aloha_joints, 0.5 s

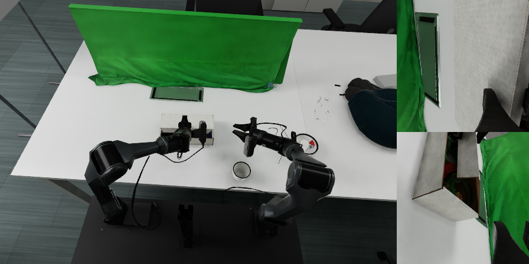R joints -11 92 -38 -87 -63 -23, 334 -165 166, 50 81 -32, 50 4 86, 22. L joints -53 102 -63 56 42 -2, 348 54 114, 70 3 -72, -71 -3 -70, 33. Camera -167 -20 934, 52 2 -85, 7 -100 2
[-0.919, 1.772, -1.106, 0.984, 0.737, -0.043, 0.33, -0.196, 1.606, -0.662, -1.526, -1.099, -0.404, 0.22]

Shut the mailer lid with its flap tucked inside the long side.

[-0.928, 1.783, -1.095, 0.976, 0.739, -0.050, 0.32, -0.196, 1.606, -0.662, -1.526, -1.099, -0.404, 0.22]
